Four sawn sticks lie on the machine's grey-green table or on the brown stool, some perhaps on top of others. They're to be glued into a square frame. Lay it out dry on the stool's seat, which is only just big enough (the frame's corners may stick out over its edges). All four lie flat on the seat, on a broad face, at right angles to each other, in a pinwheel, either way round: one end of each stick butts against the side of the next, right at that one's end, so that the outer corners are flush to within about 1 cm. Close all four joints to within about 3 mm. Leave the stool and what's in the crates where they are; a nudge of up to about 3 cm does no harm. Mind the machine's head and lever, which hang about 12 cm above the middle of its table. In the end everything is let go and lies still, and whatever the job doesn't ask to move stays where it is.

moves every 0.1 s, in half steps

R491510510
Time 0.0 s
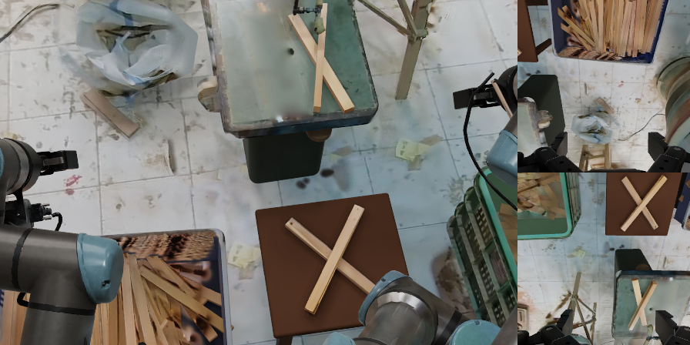C563 R595739406491588546401498484087 L413737372492588546401500483087

R483522523498502500500
R462546548496504498494
R445568571494506498494
R426592594492510498489
R411608610490510498489
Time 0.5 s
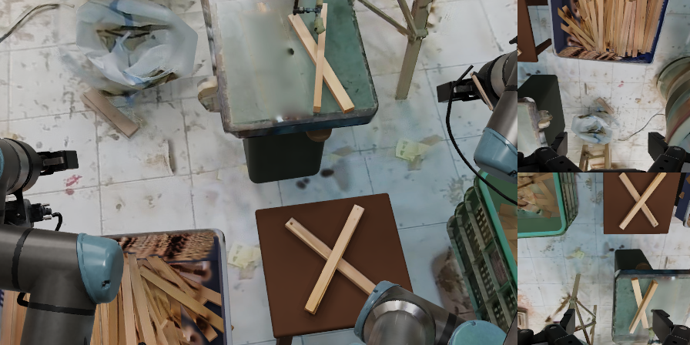C563 R589746414492589544401498487082 L413737372492588546401500483087

R402620623490512498489
R394626629490512498490
R390630632490512496488
R388632634490512496489
R388632634490514496488
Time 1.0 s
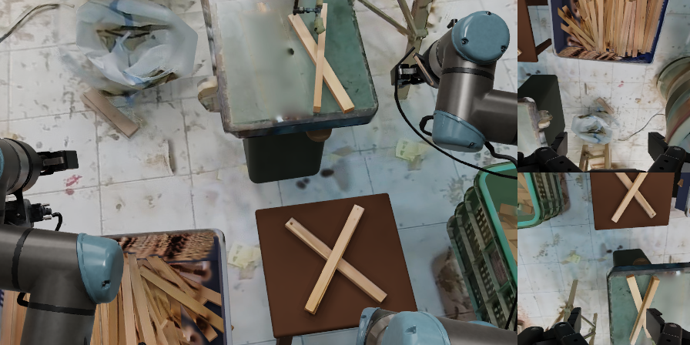C563 R574765433496592539400498493069 L413737372492588546401500483087

R390630636490514498489
R390630634490514498489
R390630634490512498490
R390632634490512498488
R390632636488512499490
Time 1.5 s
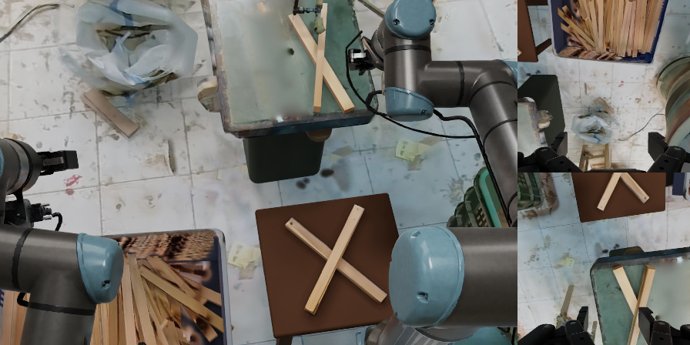C563 R560783451499594534400499499057 L413737372492588546401500483087

R390634636490512498489
R390634636490512498491
R398634627490512498491
R404634619490510500492
R421624598492510500492
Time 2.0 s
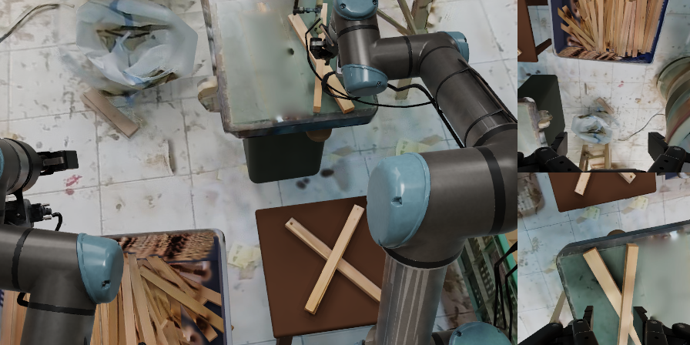C563 R542804473501596528400500506045 L413737372492588546401500483087

R436616579492508500493
R455594554496506500500
R470576536
R483550521
R491532510
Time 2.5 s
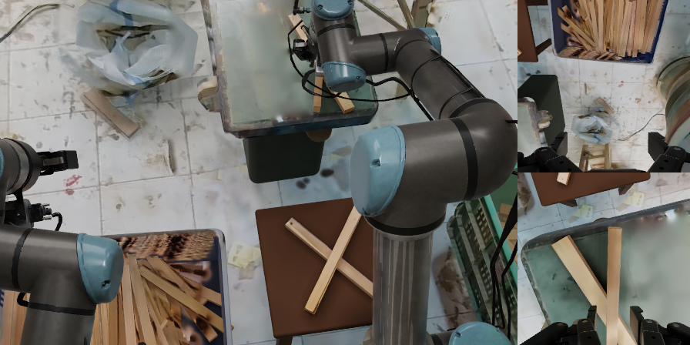C563 R536818481502597526400500509039 L413737372492588546401500483087

R494516506
R498508504
R498504502
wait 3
R500512500
R500524496
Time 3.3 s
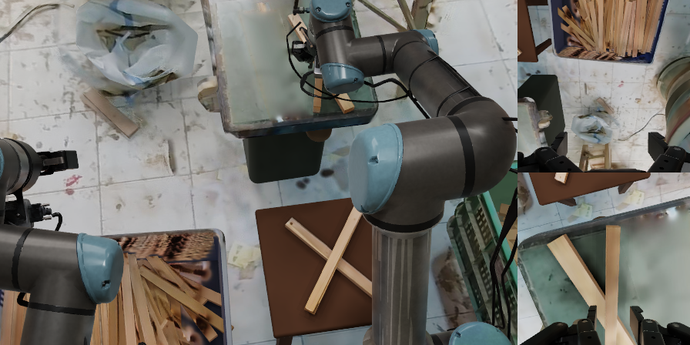C563 R535820481502596526400499509039 L413737372492588546401500483087

R500536496
R500544494
R500546494
R500546496
R500542496
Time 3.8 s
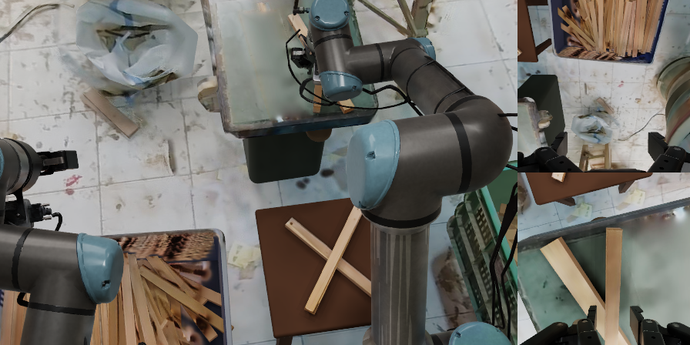C563 R535826481502596526400499509039 L413737372492588546401500483087

R500538498
R500530498498500500484
R502522498498500500484
R502512498498500500464
R502506498500500500464
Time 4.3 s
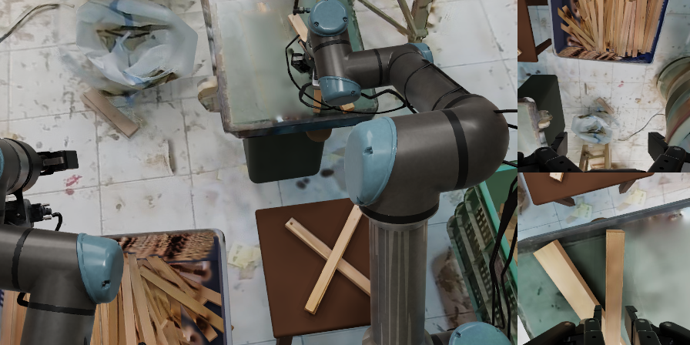C563 R535829481502597526400500509026 L413737372492588546401500483087

R502504498500500500475
R500502498500500500480
R500490498500500500489
R500480496500500500489
R499466486500500500489
R499452480
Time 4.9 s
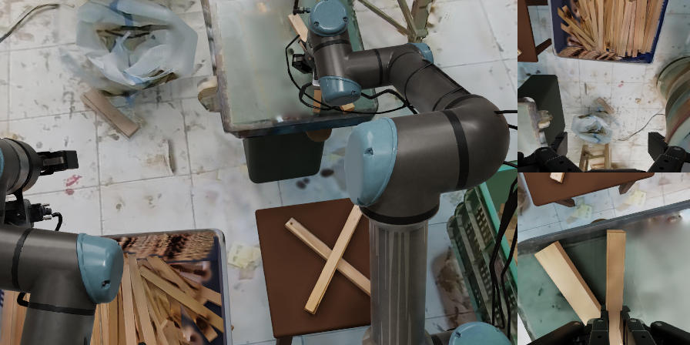C563 R535828480502597526400500509014 L413737372492588546401500483087

R499452476
R499458476
R499470480
R499480488
R500488492
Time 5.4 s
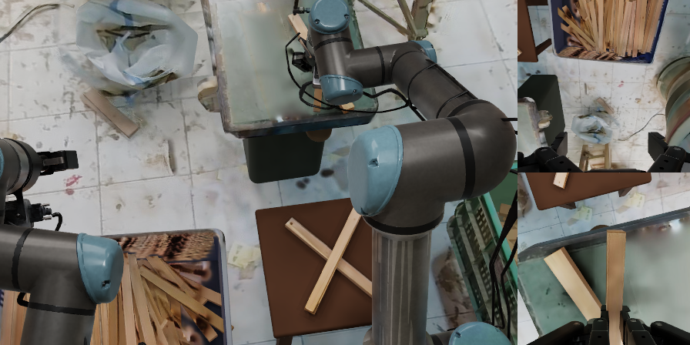C563 R535823477502597526400500509014 L413737372492588546401500483087

R500492496
R500494498
R500496498
R500496498
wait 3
R499496480
R496496460
R492492416500500496490
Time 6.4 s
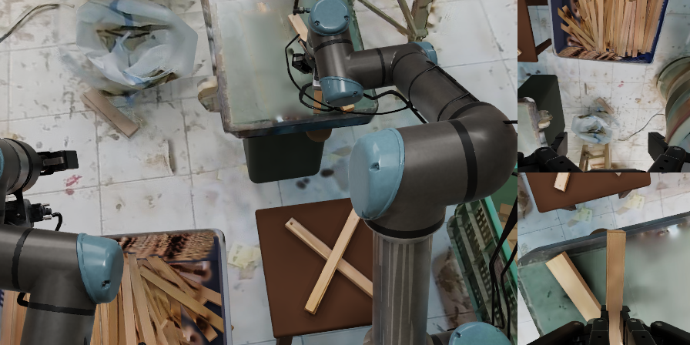C563 R535822475502597526400500509014 L413737372492588546401500483087

R488490378
R482488339500498494490
R479486311500498494490
R478486293500498494490
R477486283500498494490
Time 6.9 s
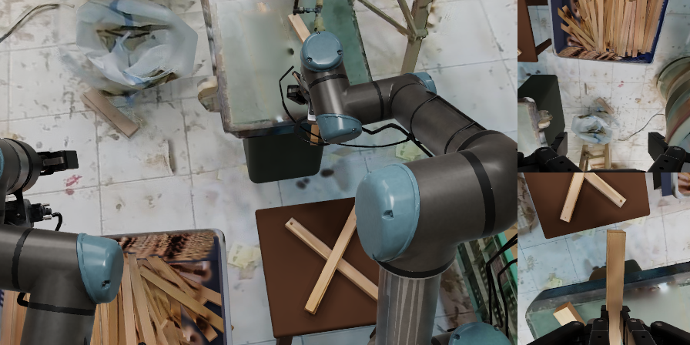C563 R532820451505597526400503508014 L413737372492588546401500483087

R477490277500498494490
R475494275500498492490
R473504275500498492490
R473514275500496492490
R471534279500496492490
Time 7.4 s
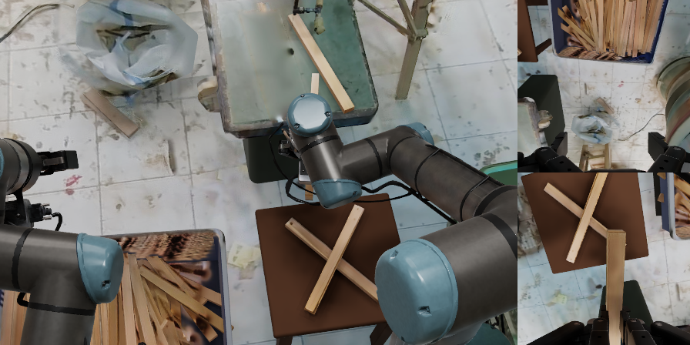C563 R528819420508596525400506507014 L413737372492588546401500483087

R469550281500496492490
R468578295499494484490
R465602308499492476490
R466636339500486458490
R465664366499482442490
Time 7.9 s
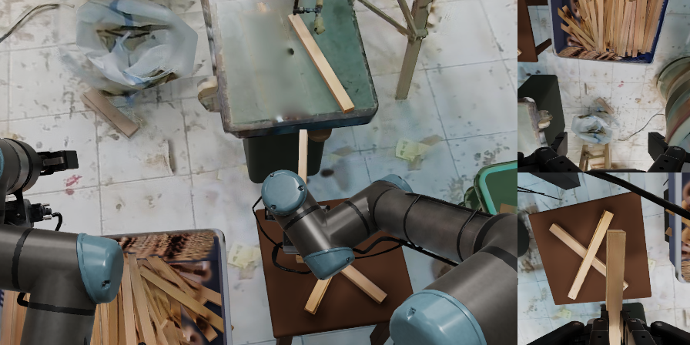C563 R522832387517595525402517503014 L413737372492588546401500483087

R467688405501478436490
R469704437503478434490
R468714466503478440490
R469720479503480446490
R469720487504482450490
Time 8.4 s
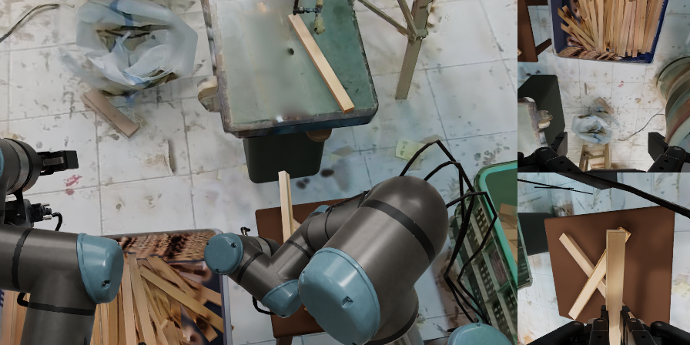C563 R518859378542586529411545494014 L413737372492588546401500483087

R472716491506484454490
R478694493506486460490
R484672495504488464490
R490634494503490474490
R494604496501494482490
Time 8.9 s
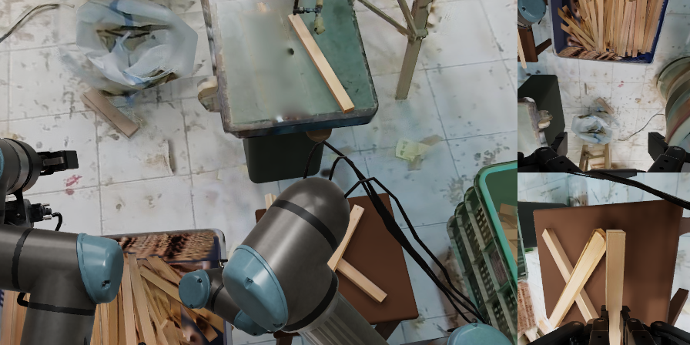C563 R514888377557575534423563489014 L413737372492588546401500483087

R498568498502496490490
R500542498
R500524498
R500514500
R500508500
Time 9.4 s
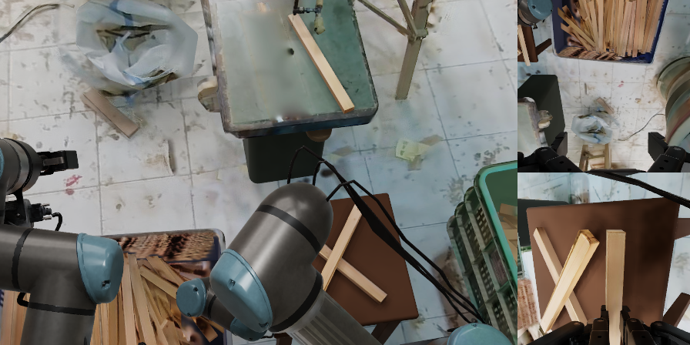C563 R514896376560572536426567488014 L413737372492588546401500483087

R500506500
R500504500
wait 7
R500512498
R498524498
R498528496
R498530496
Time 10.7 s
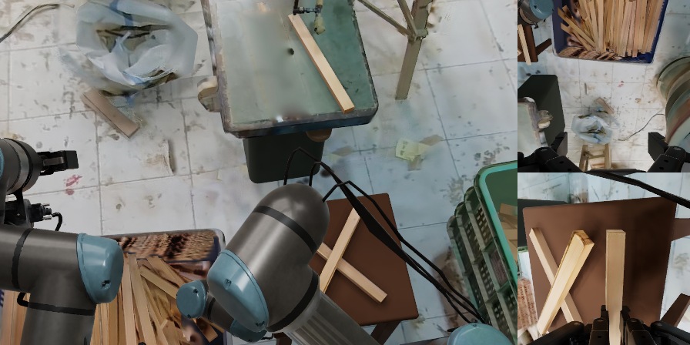C563 R514899376560572536427567488014 L413737372492588546401500483087

R498528498
R500526498
R500518498
R500512500
R500506500
